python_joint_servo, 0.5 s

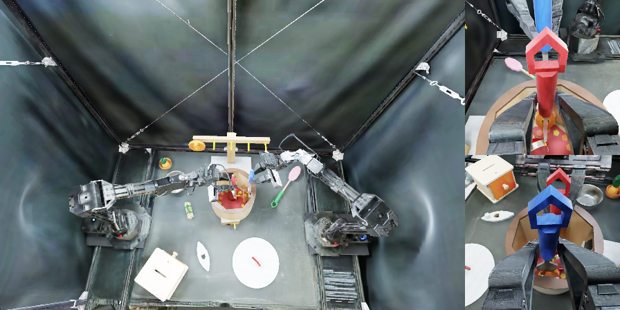R joints -48 -12 20 63 65 -84, 153 -92 309, -28 82 -49, 95 31 -3, 17. L joints 23 -4 27 -105 16 111, 149 -23 266, 10 -94 -32, -100 -10 -1, 16. Camera -204 -17 1252, 44 0 -90, 3 -100 1
right.servo_j([-0.841, -0.203, 0.353, 1.092, 1.141, -1.468])
right.gripper.move(0.017)
left.servo_j([0.409, -0.064, 0.467, -1.827, 0.274, 1.943])
left.gripper.move(0.016)

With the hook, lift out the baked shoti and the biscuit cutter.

right.gripper.move(0.000)
left.servo_j([0.397, -0.056, 0.489, -1.974, 0.296, 2.081])
left.gripper.move(0.000)
